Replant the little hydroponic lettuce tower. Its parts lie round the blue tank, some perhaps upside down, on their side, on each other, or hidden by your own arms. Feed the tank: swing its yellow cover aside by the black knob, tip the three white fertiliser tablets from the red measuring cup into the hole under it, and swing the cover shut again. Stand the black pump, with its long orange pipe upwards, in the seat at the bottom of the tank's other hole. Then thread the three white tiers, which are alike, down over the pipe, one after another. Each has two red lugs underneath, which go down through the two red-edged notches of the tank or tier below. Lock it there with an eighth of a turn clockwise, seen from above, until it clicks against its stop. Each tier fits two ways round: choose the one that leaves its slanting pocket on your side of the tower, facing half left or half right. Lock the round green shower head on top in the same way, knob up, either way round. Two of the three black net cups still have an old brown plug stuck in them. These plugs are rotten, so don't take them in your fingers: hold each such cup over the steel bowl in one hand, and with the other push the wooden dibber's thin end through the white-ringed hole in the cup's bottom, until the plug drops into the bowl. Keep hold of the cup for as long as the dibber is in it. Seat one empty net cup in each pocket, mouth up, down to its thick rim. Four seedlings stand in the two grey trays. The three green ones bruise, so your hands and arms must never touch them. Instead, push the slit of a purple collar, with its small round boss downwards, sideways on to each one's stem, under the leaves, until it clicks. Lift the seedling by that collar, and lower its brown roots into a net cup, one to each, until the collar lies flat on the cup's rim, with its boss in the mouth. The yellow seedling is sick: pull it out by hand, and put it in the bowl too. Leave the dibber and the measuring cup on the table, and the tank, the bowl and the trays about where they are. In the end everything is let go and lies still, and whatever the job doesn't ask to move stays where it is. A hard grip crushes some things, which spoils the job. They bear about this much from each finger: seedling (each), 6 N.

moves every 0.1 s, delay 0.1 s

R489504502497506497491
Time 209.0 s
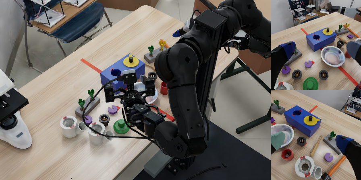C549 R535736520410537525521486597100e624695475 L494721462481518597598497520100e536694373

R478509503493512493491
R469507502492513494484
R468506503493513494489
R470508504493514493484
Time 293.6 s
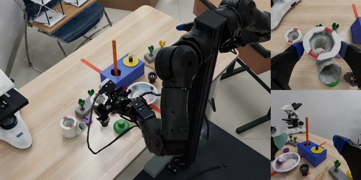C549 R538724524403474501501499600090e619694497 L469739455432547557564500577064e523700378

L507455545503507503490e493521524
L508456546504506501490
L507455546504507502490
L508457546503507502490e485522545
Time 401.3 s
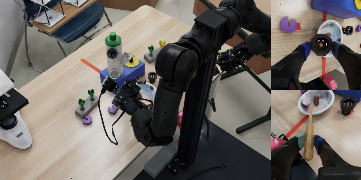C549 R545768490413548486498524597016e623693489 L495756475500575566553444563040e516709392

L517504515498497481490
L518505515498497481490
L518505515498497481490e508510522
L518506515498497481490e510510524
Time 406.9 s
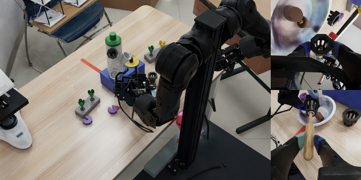C549 R536767490413548487498524597017e619698489 L514762491546562563497430572040e521717417

R513501500
R511501500
R510500500
R511500500
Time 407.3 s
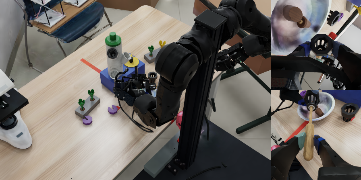C549 R540767490413547487498524597017e621695489 L514762491546563563497430572040e521717417

R511501500
R511501501
R511501501
R508501502
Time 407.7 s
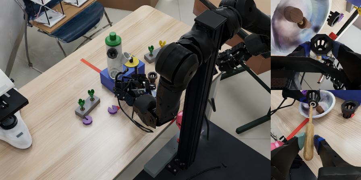C549 R543767489413547486498524597017e622694489 L514762491546563563497431572040e521717417

R506502501
R504501501
R503501501
R502501501
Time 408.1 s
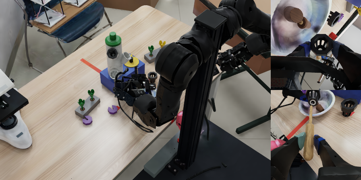C549 R544767489413547486498524597017e623693489 L514762491546563563497431572040e521717417

R502500501
R502500501
hold
hold
hold
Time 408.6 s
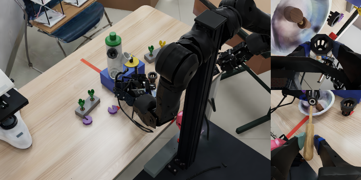C549 R545767490413548486498524597017e623693489 L514762491546563563497431572040e521717417

R494493513502506499490
R488487525505512499490
R485484525505512500490
R484489525505512499490
R482493529505515499490
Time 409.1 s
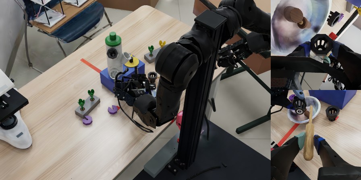C549 R542763499414550501512518598017e624692489 L514762491546563563497431572040e521717417

R484495524504512501490
R484499526505512501490
R485505532506515498490
R487504526505513499490
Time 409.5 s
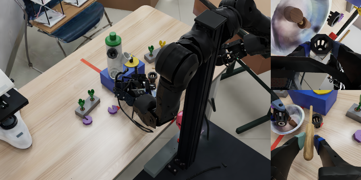C549 R537763510416551520529511595016e621696486 L514762491546563563497431572040e521717417

R486506525505512499490
R485512528505514498490
R486510523504512499490
R488514519503510499490
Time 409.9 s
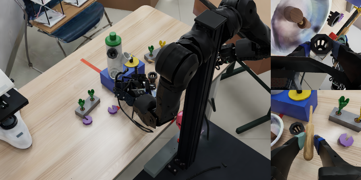C549 R532766521423551539546503588016e615703484 L514762491546563563497431572040e521717417

R489518519503509499490
R489517518503508500490
R491514515503507500490
R494510509502505500490
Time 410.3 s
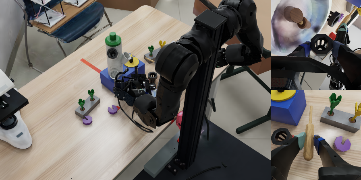C549 R529772529429550549557499582016e607708483 L514762491546563563497431572040e521717417

R496509503
R497510501
R497510500
R497508500
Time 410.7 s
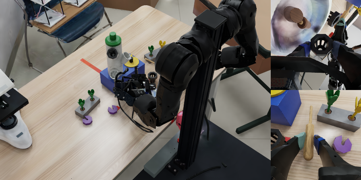C549 R528776531431549553559498580017e603711483 L514762491546563563497431572040e521717417

R497507500
R497508500
R497508499
R497505499
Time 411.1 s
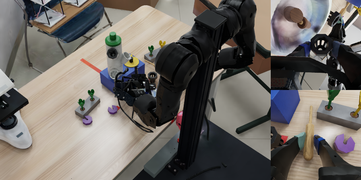C549 R528779531431549553560498580017e601711483 L514762491546563563497431572040e521717417

R497502499
R497500499
R497499499
R497499499
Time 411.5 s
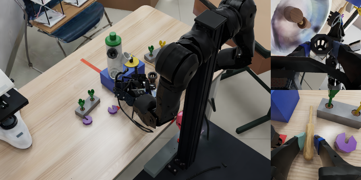C549 R528780531431550553560498580017e600712483 L514762491546563563497431572040e521717417

R497499499
R497500499
hold
hold
hold
